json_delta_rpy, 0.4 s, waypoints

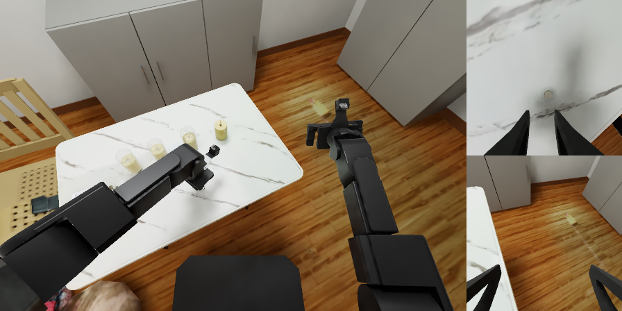R 613 -264 177, 85 -7 -53, 0 -99 12, 99. L 482 138 43, 1 -1 -100, -62 -78 0, 26. Base. Camera 217 23 686, 50 0 -87, 0 -100 0

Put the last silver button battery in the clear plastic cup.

{"right": {"position": {"x": 0.0, "y": 0.0, "z": 0.3}}, "left": {"position": {"x": -1.4, "y": -10.9, "z": -9.7}, "rotation": {"roll": 0.3, "pitch": 0.4, "yaw": 1.1}, "grip": 0.28}}
